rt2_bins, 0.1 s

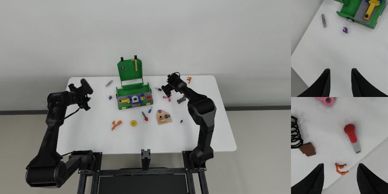R 457 -232 126, 41 -27 -87, 81 55 21, 40. L 279 289 302, 54 -10 -84, -72 -58 -39, 23. Camera -126 -9 991, 50 -1 -87, -2 -100 1

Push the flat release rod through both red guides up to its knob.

0 134 129 120 118 131 142 159 128 128 128 128 128 128 196
